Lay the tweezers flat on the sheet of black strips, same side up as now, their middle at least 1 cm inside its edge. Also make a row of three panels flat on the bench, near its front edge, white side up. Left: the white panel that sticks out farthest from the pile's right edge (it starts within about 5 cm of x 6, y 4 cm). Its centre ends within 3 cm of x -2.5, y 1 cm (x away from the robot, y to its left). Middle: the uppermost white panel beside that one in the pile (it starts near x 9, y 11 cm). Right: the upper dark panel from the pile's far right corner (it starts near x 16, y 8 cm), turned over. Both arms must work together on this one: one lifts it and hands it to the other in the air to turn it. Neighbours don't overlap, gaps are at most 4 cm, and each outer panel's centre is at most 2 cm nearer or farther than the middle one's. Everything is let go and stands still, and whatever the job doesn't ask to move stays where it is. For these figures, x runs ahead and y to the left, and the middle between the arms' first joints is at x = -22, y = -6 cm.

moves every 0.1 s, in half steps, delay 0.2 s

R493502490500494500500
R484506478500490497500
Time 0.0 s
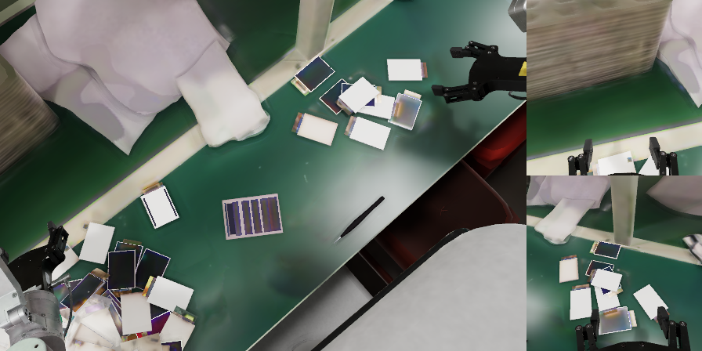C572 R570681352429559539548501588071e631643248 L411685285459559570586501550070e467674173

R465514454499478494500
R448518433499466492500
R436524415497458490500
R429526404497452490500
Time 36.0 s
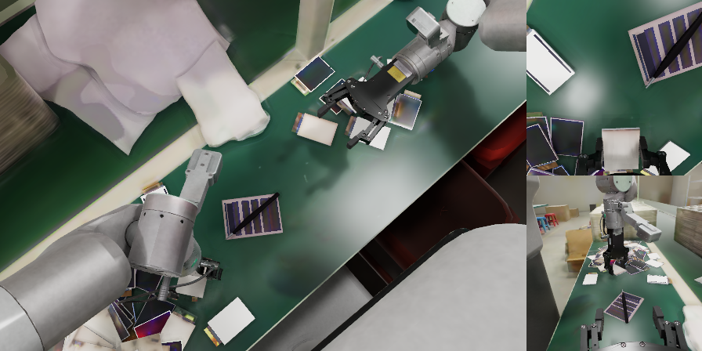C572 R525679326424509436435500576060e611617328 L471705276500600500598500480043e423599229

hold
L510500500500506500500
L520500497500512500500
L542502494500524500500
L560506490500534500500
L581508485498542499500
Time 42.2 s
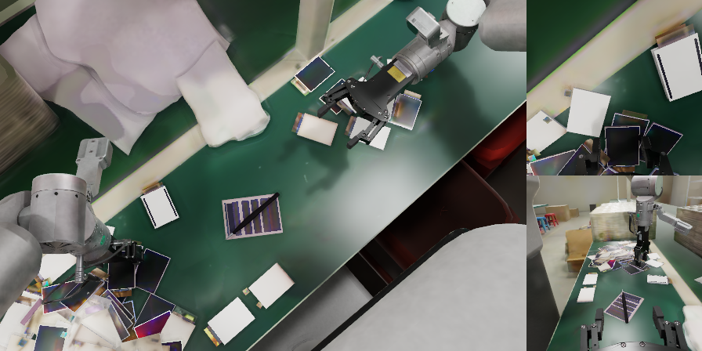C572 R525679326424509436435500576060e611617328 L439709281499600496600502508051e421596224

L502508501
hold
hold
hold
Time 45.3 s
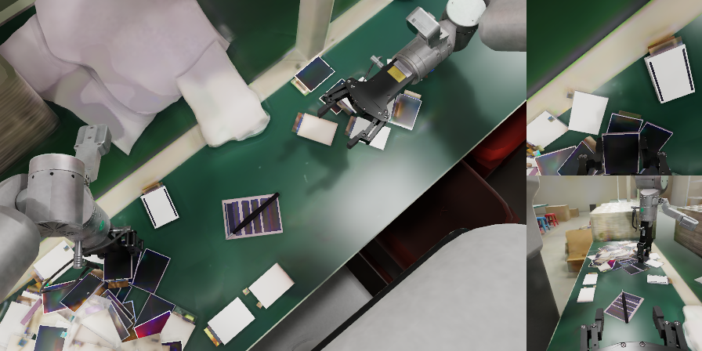C572 R525679326424509436435500576060e611617328 L440704284499600494600501509043e422596225

L504496505
L504496505
L502498504
hold
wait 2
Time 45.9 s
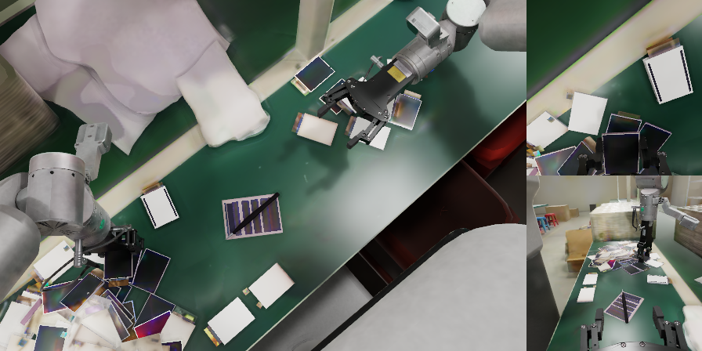C572 R525679326424509436435500576060e611617328 L440704284499600495600501509043e422595224

L504496501506502499500
L509494502510504497500
L520486500519510492500
L528480503527514488500
L536474502535516484500
L539470502540518480500
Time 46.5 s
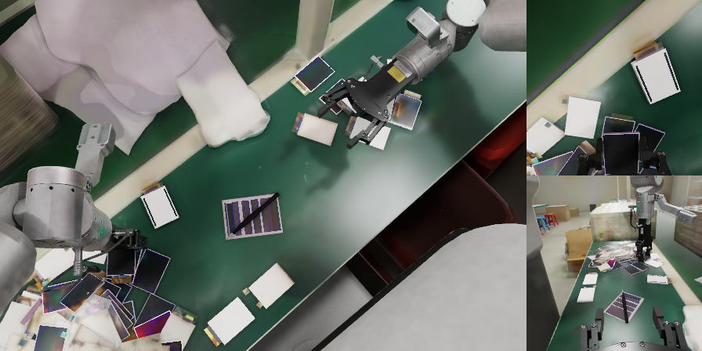C572 R525679326424509436435500576060e611617328 L442702286502600506600498503043e419596218

L542470497541518478500
L541472498540516480500
R494500495 L542472497538518479500
R487500490 L542472497540518480500
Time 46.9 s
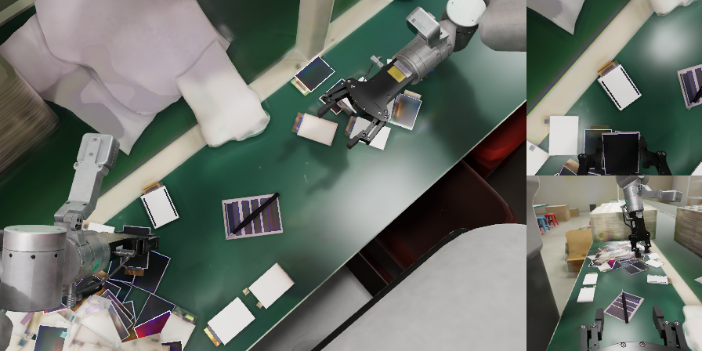C572 R525679326424509436435500576060e611617328 L451694288519591537598486484043e415600198

R471500476 L540474497539518482500
R459500464498500503500 L540478493537518480500
R448496453496498505500 L538476496537518480500
R444498448 L539478494537518480500
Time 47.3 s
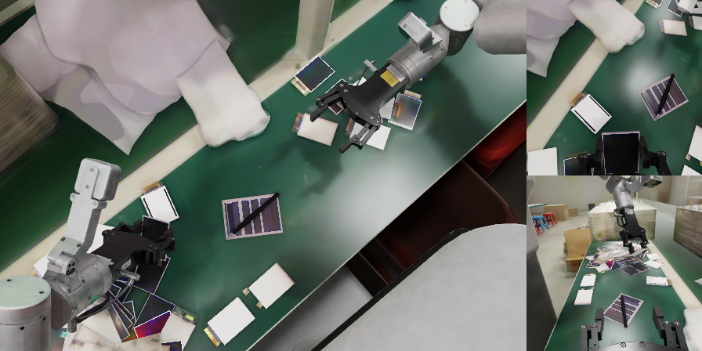C572 R520679324423509436436500577060e610617328 L458688290536575556592482466043e415604185

R441498446495498504500 L538478496537518480500e506534472
R440496447495498504500 L534482495537518480500e505536484
R439500444498498503500 L533478500539516482500
R442498444496498505500 L533480500538518483500
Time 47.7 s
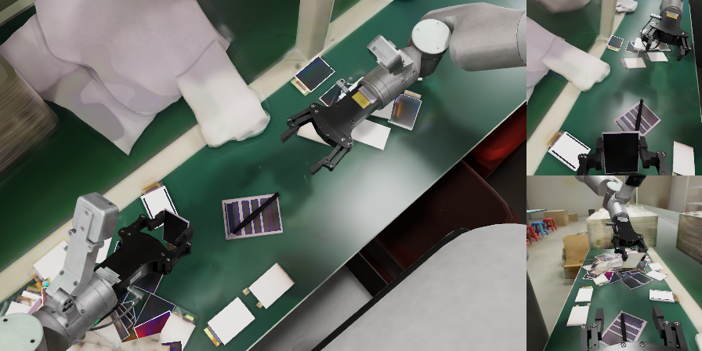C572 R507679313423506436436500577060e606620330 L468680290556545569582484444043e416610179

R442496444495498504500e480530500 L536478499537520480500
R442500444e478534499 L537480500537518480500
R447498450495500504500 L533484500534516485500
R454498455 L531486498530516487500
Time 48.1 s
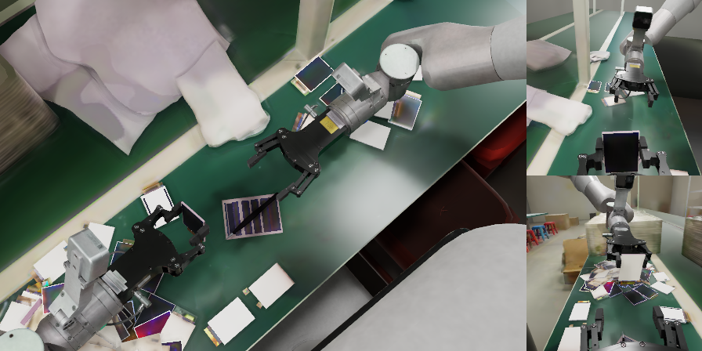C572 R496679304423504436436500577060e602623331 L475674291569519570572491432043e415615181

R467500468 L520492500520510490500
R480498477 L513500502510506493500
R490500490 L506502502505502496500
R496498495 L503502500
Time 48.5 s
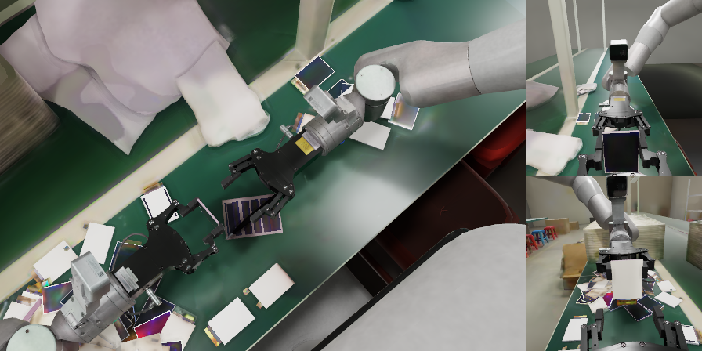C572 R488679297423501436436500577060e598627331 L480670291576500565565499424043e415621188

hold
hold
hold
hold
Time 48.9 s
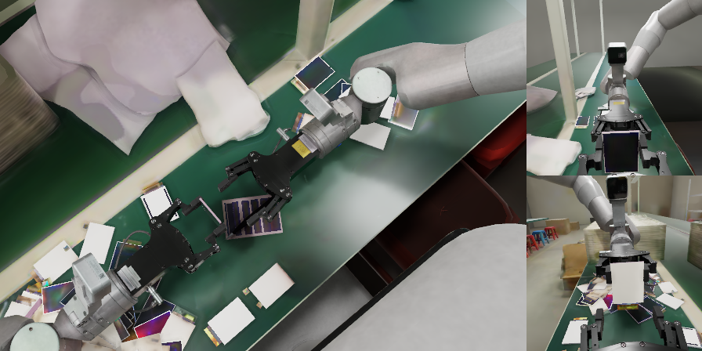C572 R487679296424501436436501576060e597628332 L480670291576498565565500424043e415622189

R497500498
R492498494
R484494488
R479492482
R476492479
R474492478
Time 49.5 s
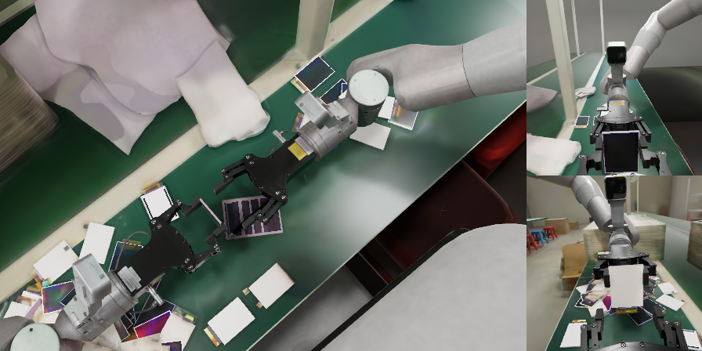C572 R485678295423501436436501577060e596628332 L481670291576498565565500424043e415622189

R479494482
R484496485
R489500492
R495498494
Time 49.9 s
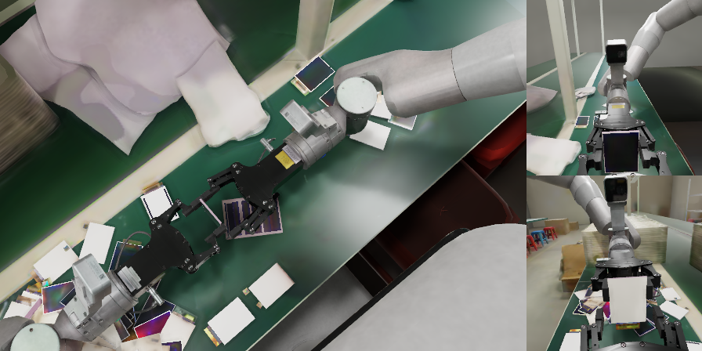C572 R480678291423501436436501577060e594629332 L481670291576498565565500424043e415622189

R497500498500498500495
R498500499500498500495
R499500502500500500492
R500500503500500500492
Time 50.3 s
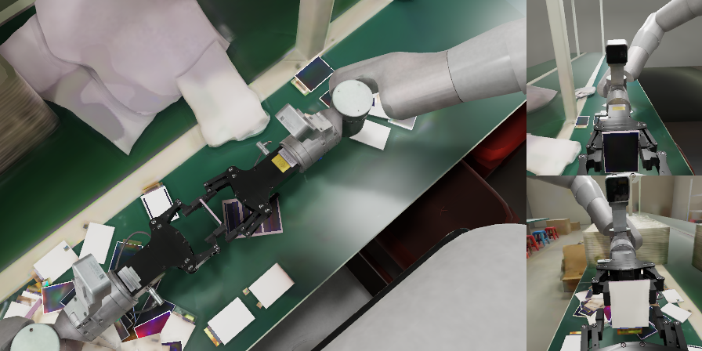C572 R479677290424501435435501576057e593630332 L481670291576498565565500424043e415622189

R499500502500500500492
R499500502500500500492
R499500502500500500492
R499500502500500500492
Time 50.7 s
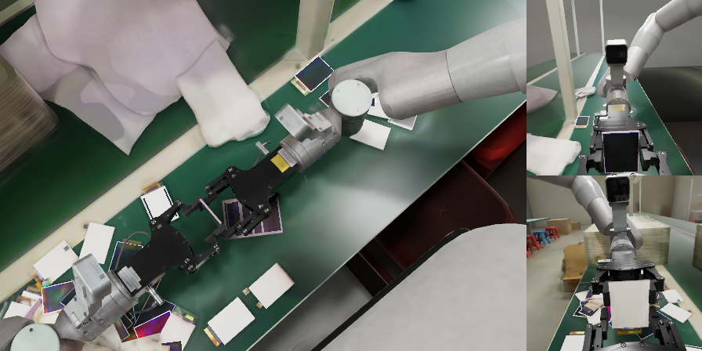C572 R479677290424501435435501576048e593630332 L481670291576498565565500424043e415622189

R500500500500500500494
R500500500500500500495
R500500500500500500495
R500500500500500500506
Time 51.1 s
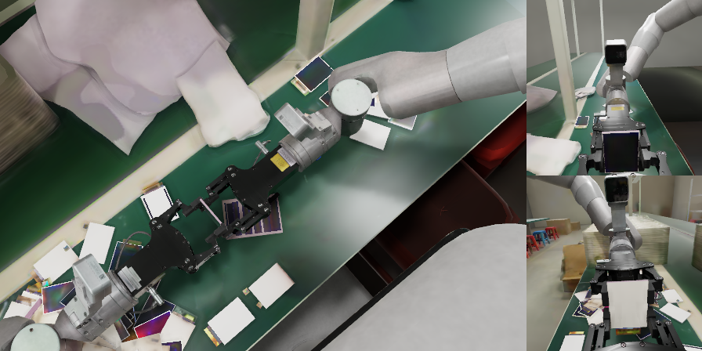C572 R479677290424501435435501576043e592630332 L481670291576498565565500424043e415622189

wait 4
L500500500500500500514
L500500500500500500514
L500500500500500500510
hold
hold
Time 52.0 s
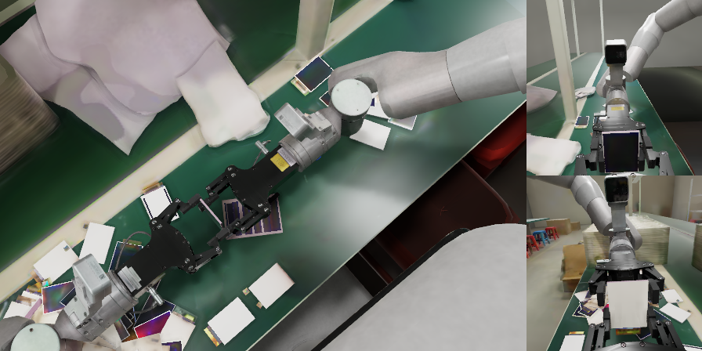C572 R479677290424501435435501576043e592630332 L481670291576498565565500424054e415622189

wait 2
L492498494
L484498488
R506504499502500497500 L468492476
R510506497508500493500 L455488466
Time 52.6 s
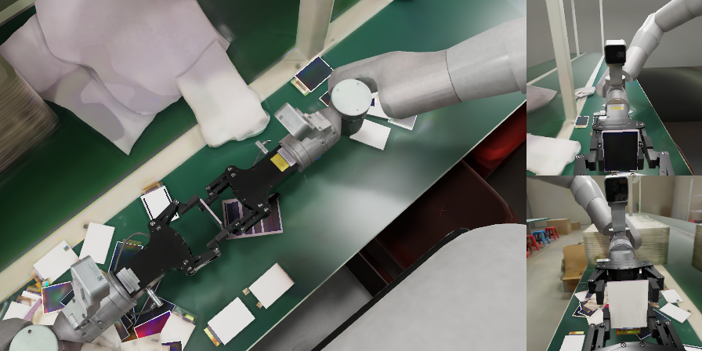C572 R479677290424501435435501576043e593629332 L480670290576498565565500424055e416622188

R521514498515500484500 L448488463
R530520497521500476500 L449490462
R540522497527500470500 L460492473
R545524496531500466500 L472494484
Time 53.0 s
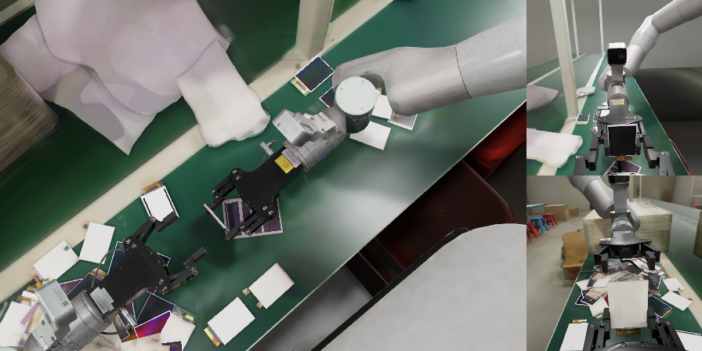C572 R483681290425517436435501576043e597625332 L471667282577498564564500423055e416619180

R547524498532500464500 L488496493
R545524496534500465500 L494500498
R545524496534500465500e527480490
R545522494532498464500e518490493
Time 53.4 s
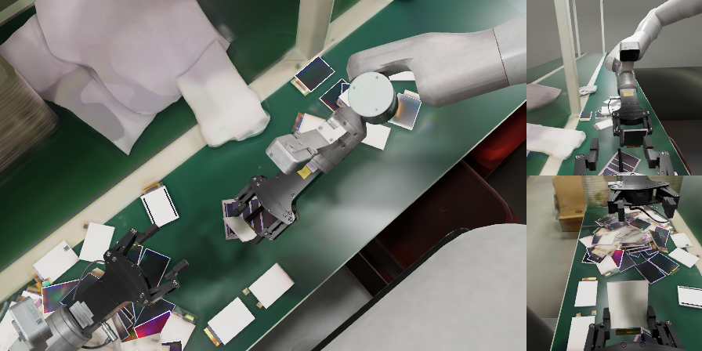C572 R491688289433547443436501576043e603617332 L467667280576498565565500424055e417618177

R544524491532500464500
R546526489532498464500
R543524490531498466500
R541524488531498466500
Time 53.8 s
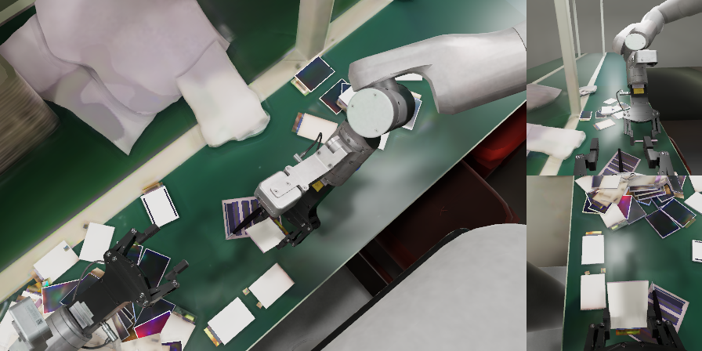C572 R503696289454580461436501577043e604615332 L467667279576498565565500424055e417618177

R542526487532496464500
R544526485532496464500
R540526483528496466500
R537528480525496466500
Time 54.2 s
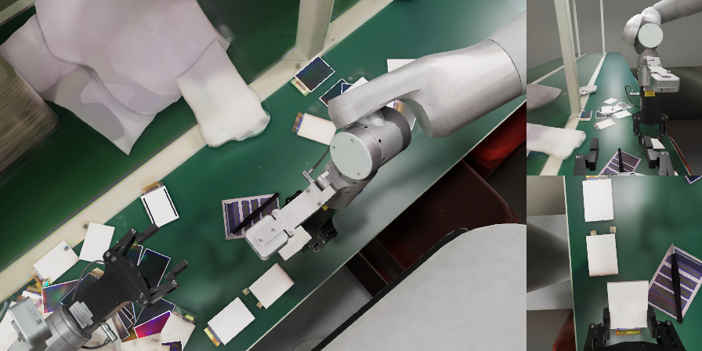C572 R512701289475595480437500578043e595616335 L467667279576498565565500424055e417618177

R528528486520496473500
R523528510524494478500e378442513
R510524513518494489500e418462503
R501522508510496497500
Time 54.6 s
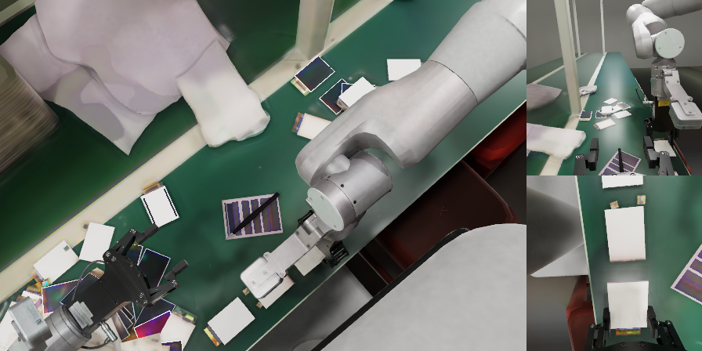C572 R519707285497600494437502578043e576615339 L467667279576498565565500424055e417617177

R500520503
R500518500e474484498
R500514500e468472499
R500506507
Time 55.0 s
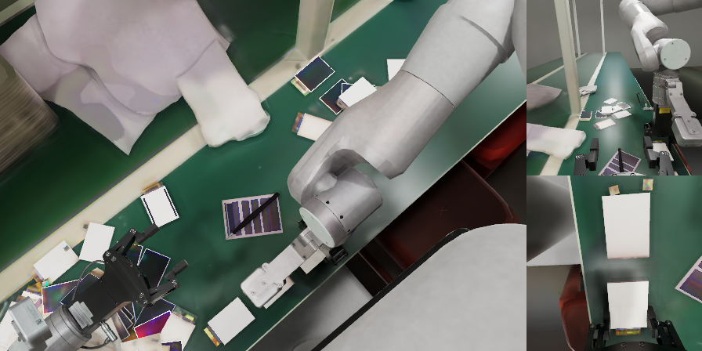C572 R520712286500600500436500577043e566611339 L467667279576498565565500424055e417617177

R498502506
Re491490498
Re491490498
hold
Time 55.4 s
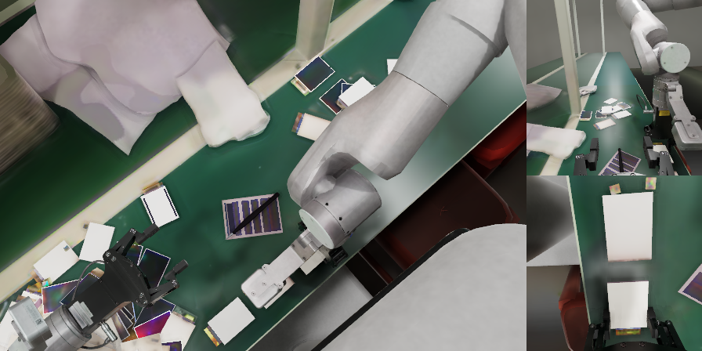C572 R520713287500600500436500577043e563607339 L467667279576498565565500424055e417617177

hold
hold
R500500500500500500514
R500500500500500500512
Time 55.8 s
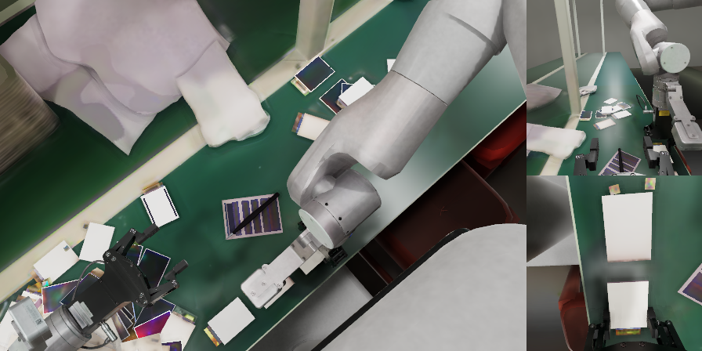C572 R520713287500600500436500576043e562607339 L467667279576498565565500424055e417617177

R500500500500500500508
hold
hold
hold
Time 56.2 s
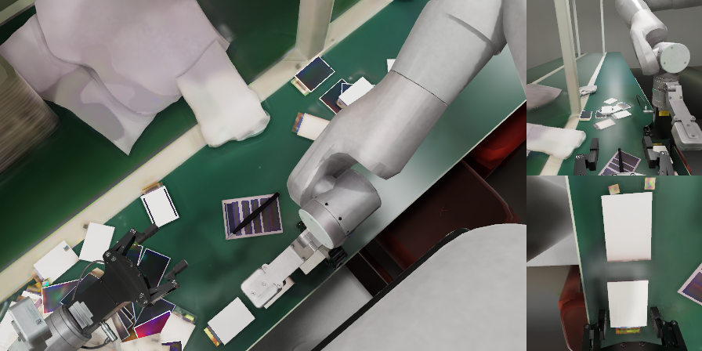C572 R520713287500600500436500576054e562606339 L467667279576498565565500424055e417617177

R500494500
R500486500
R502472507e494452498
R503460512e498434499
R503446532
R504440538
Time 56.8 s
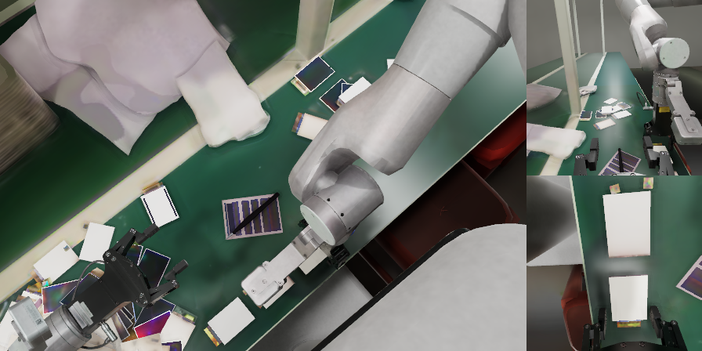C572 R521709287500600500436501577054e563601339 L467667279576498565565500424055e417617177

R506446542
R506454539e536436489
R504470531e521446488
R499478524
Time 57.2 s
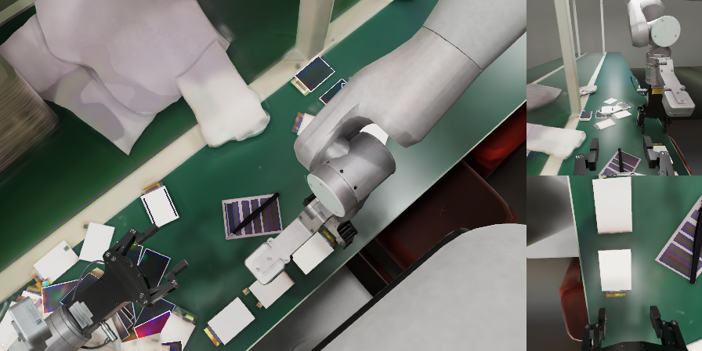C572 R522699294501600499436501576054e569590339 L467667279576498565565500424055e417617177

R500488510
R500496503
hold
hold
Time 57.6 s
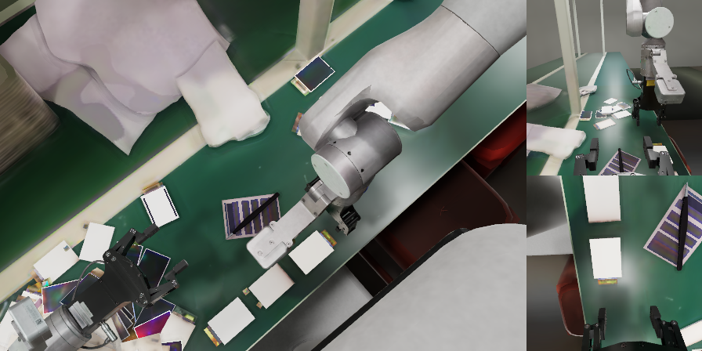C572 R523696298500600501436499577054e572583337 L467667279576498565565500424055e417617177

hold
hold
hold
hold
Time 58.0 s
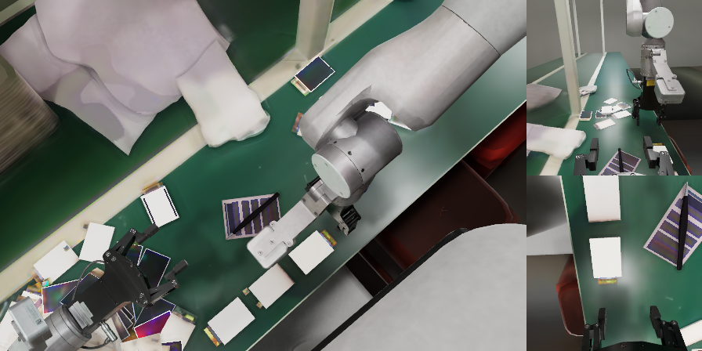C572 R523696298500600501436500577054e572583337 L467667279576498565565500424055e417617177

hold
hold
hold
hold
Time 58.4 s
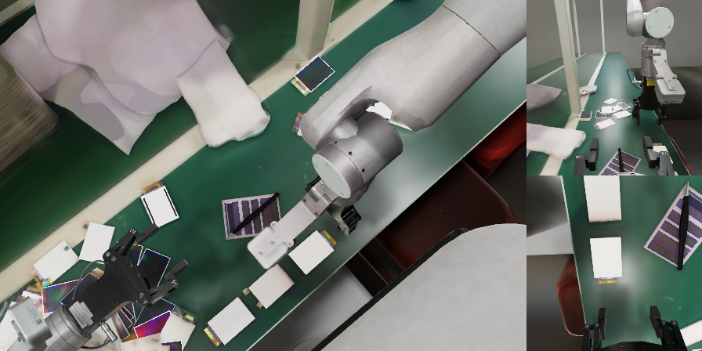C572 R523696297500600501436500577054e572583337 L467667279576498565565500424055e417617177

hold
hold
hold
hold
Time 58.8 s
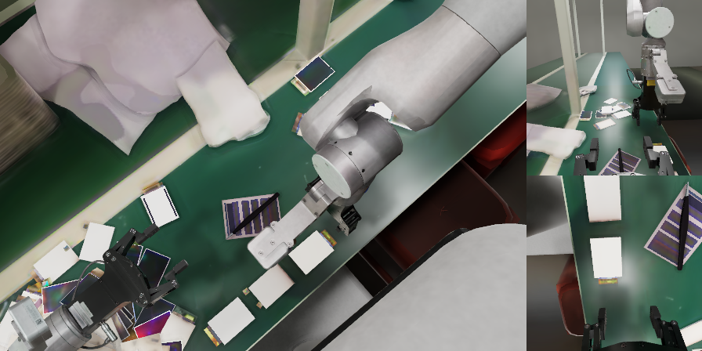C572 R523696297500600501436500577054e572583337 L467667279576498565565500424055e417617177

done
